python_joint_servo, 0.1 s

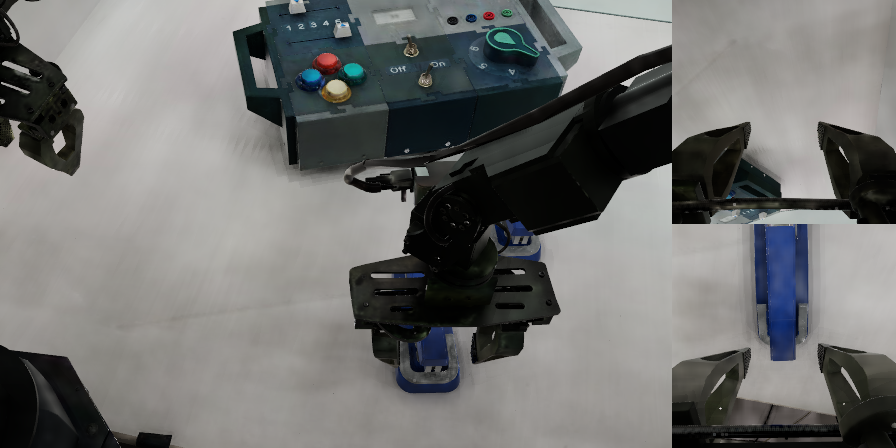R joints 59 14 39 -1 37 52, 154 -20 54, 0 -1 -100, 12 -99 1, 62. L joints 15 -17 50 -8 48 40, 253 338 163, 17 -5 -98, 33 94 2, 68. Camera -104 37 567, 60 7 -80, 11 -99 0
right.servo_j([1.022, 0.247, 0.678, -0.011, 0.641, 0.907])
right.gripper.move(0.062)
left.servo_j([0.265, -0.289, 0.873, -0.145, 0.829, 0.690])
left.gripper.move(0.068)

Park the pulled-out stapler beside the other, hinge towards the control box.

right.servo_j([0.952, 0.328, 0.610, -0.010, 0.624, 0.820])
right.gripper.move(0.067)
